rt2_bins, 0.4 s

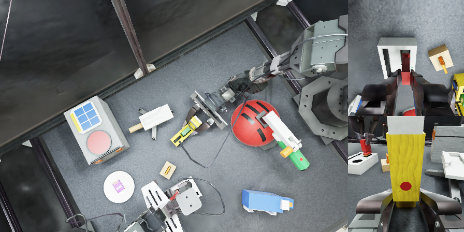R 177 -24 21, -19 97 -15, 98 19 1, 29. L 29 116 73, -1 -35 -94, 100 -2 0, 11. Camera 131 52 753, 15 -8 -99, -51 -86 0

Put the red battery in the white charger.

0 128 128 128 128 128 128 255 128 128 120 129 128 127 255
